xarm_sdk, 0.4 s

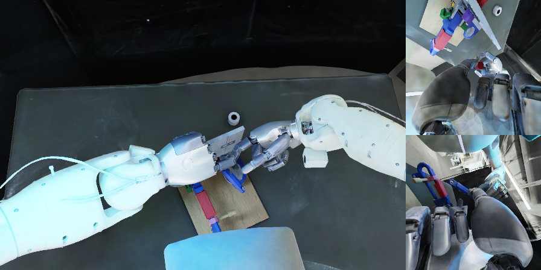R 364 -46 259, -72 69 1, -36 -39 85, 27, tips -42 -77 198, -38 -110 197, -20 -77 98, -1 -80 91, 17 -86 81. L 376 9 290, 34 -39 -86, 34 -80 50, 17, tips -43 85 193, -43 111 194, -20 75 101, 1 78 94, 18 84 83. Camera 176 51 1037, 33 -2 -94, -6 -100 0
right.set_servo_cartesian([364.1, -45.6, 258.9, 89.1, 32.2, -134.5])
right.set_gripper_position(245)
right.move_thumb(-42.2, -77.5, 198.1)
right.move_index(-38.1, -110.1, 196.5)
right.move_middle(-20.4, -77.1, 98.0)
right.move_ring(-0.7, -80.1, 91.2)
right.move_little(16.9, -86.3, 80.9)
left.set_servo_cartesian([375.6, 9.2, 289.8, 149.9, -7.9, 27.9])
left.set_gripper_position(155)
left.move_thumb(-43.0, 84.9, 193.2)
left.move_index(-42.8, 110.9, 193.8)
left.move_middle(-20.3, 75.3, 100.7)
left.move_ring(0.6, 77.6, 94.5)
left.move_little(18.3, 83.7, 82.6)

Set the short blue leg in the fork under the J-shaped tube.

right.set_servo_cartesian([357.8, -46.8, 254.1, 80.4, 31.4, -149.2])
right.set_gripper_position(268)
right.move_thumb(-41.8, -78.3, 197.8)
right.move_index(-37.9, -109.4, 196.2)
right.move_middle(-20.3, -76.9, 98.2)
right.move_ring(-0.6, -80.0, 91.3)
left.set_servo_cartesian([375.5, 9.1, 289.9, 149.9, -7.8, 27.9])
left.set_gripper_position(0)
left.move_thumb(-43.1, 84.7, 193.3)
left.move_ring(0.5, 77.7, 94.3)
